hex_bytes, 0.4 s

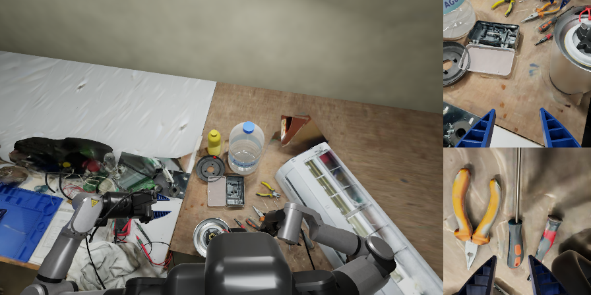R 162 1076 213, -17 98 13, -59 1 -81, 31. L -220 915 254, 75 64 15, 20 0 -98, 42. Camera 1150, -1 87 49, 100 1 0

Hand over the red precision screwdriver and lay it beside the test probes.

81D8129A681E7FA82FB55800800800800800800966
